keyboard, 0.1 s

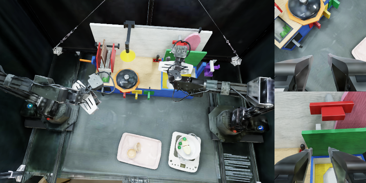R 186 733 477, 8 49 87, 99 3 -11, 29. L -177 754 266, 38 89 26, 59 -2 -81, 25. Camera 990, 1 93 38, 100 -1 0

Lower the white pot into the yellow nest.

R> d1 f7 s29 k4 q1
